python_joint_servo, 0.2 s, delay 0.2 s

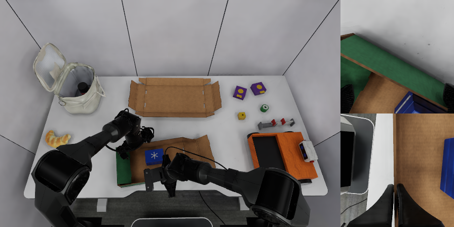R joints 62 110 -64 5 37 -43, 174 39 51, 5 24 -97, 98 16 9, 3. L joints -28 108 -67 -1 55 -67, 295 149 54, -5 0 -100, 65 -76 -3, 98. Camera 10 19 856, 49 -1 -87, -1 -100 0
right.servo_j([1.074, 1.923, -1.122, 0.087, 0.647, -0.744])
right.gripper.move(0.003)
left.servo_j([-0.484, 1.884, -1.175, -0.012, 0.959, -1.171])
left.gripper.move(0.098)

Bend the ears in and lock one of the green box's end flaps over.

right.servo_j([1.071, 1.969, -1.107, 0.136, 0.692, -0.781])
right.gripper.move(0.000)
left.servo_j([-0.470, 1.802, -1.047, -0.005, 0.859, -1.523])
left.gripper.move(0.099)
